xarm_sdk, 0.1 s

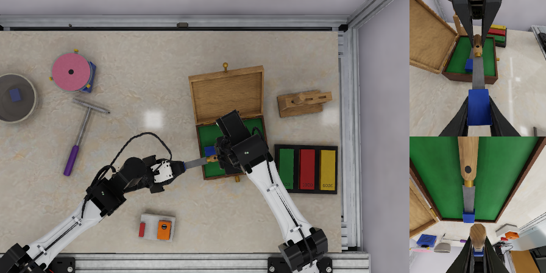R 349 -149 133, -9 29 -95, -97 -26 1, 20. L 317 -27 121, 21 -81 -55, -97 -26 1, 28. Camera 355 -94 1230, 5 -1 -100, 0 -100 1
right.set_servo_cartesian([349.4, -149.0, 133.0, 179.4, 17.6, -75.1])
right.set_gripper_position(175)
left.set_servo_cartesian([316.6, -26.8, 120.6, 178.8, -56.7, -74.0])
left.set_gripper_position(245)

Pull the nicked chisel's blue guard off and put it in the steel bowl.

right.set_servo_cartesian([356.1, -179.7, 133.1, 178.5, 11.6, -77.5])
right.set_gripper_position(0)
left.set_servo_cartesian([310.6, -6.3, 99.6, 174.7, -50.6, -69.3])
left.set_gripper_position(0)
